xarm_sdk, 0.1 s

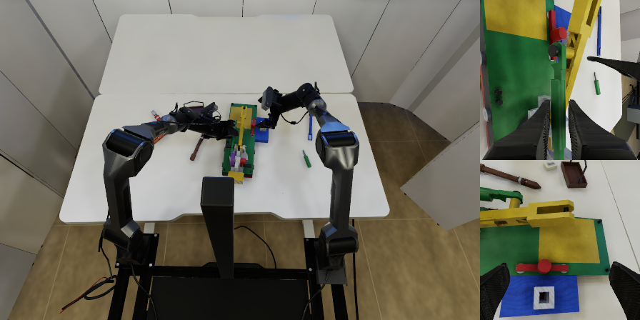R 501 -90 123, 20 67 -71, 98 -7 21, 99. L 400 11 118, 24 -71 -66, -7 -69 72, 16. Camera -198 -17 968, 50 0 -87, 3 -100 2
right.set_servo_cartesian([501.0, -90.3, 122.7, 163.9, -42.2, 96.9])
right.set_gripper_position(844)
left.set_servo_cartesian([399.6, 10.9, 118.4, 132.8, -12.3, 7.3])
left.set_gripper_position(135)

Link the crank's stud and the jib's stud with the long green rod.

right.set_servo_cartesian([500.9, -90.3, 122.7, 163.9, -42.2, 96.8])
right.set_gripper_position(848)
left.set_servo_cartesian([396.7, 18.8, 126.3, 132.8, -12.3, 7.3])
left.set_gripper_position(208)
